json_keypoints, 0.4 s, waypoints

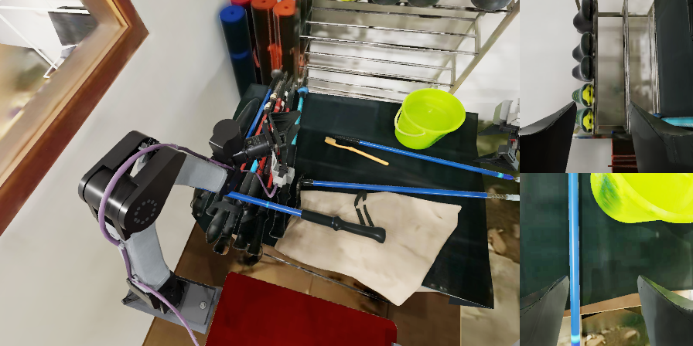R 511 -345 77, 25 70 -67, 96 -10 25, 66. L 463 94 135, 52 -85 -2, -2 1 -100, 51. Camera 84 22 644, 39 22 -89, 26 -96 -13
{"right": {"points": [480.8, -429.2, 157.8, 468.9, -340.8, 66.7, 552.2, -349.8, 88.0]}, "left": {"points": [400.3, 196.7, 136.9, 462.2, 94.6, 99.6, 463.5, 94.0, 170.2]}}

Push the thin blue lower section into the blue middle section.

{"right": {"points": [478.9, -429.0, 158.5, 467.5, -340.9, 67.0, 550.8, -350.1, 88.6]}, "left": {"points": [406.4, 197.9, 142.5, 468.6, 95.2, 107.8, 468.3, 95.2, 177.7]}}
